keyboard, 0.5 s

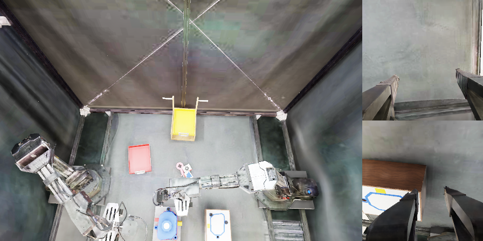R 53 1011 81, 31 93 -19, 1 19 98, 24. L -231 938 -9, 19 98 -1, -5 0 -100, 57. Camera 1135, 1 90 44, 100 -1 0

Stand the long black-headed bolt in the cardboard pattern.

R> a33 r2 w15 k25 q27 j19
